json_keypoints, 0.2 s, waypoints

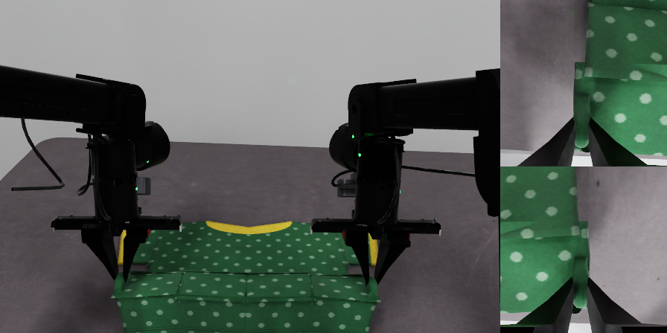R 280 -173 90, -21 -2 -98, 5 -100 1, 11. L 258 177 90, -21 -1 -98, 9 -100 -1, 11. Camera -309 -53 564, 88 8 -46, 9 -100 0
{"right": {"points": [305.1, -170.8, 207.5, 279.5, -157.5, 90.0, 281.1, -188.2, 90.2]}, "left": {"points": [282.8, 178.9, 207.7, 259.0, 161.9, 90.3, 256.1, 192.6, 90.5]}}

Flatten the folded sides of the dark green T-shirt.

{"right": {"points": [307.1, -165.0, 188.2, 293.1, -156.1, 69.0, 294.2, -176.0, 69.0]}, "left": {"points": [285.9, 176.1, 188.9, 274.1, 165.9, 69.5, 272.2, 185.8, 69.6]}}
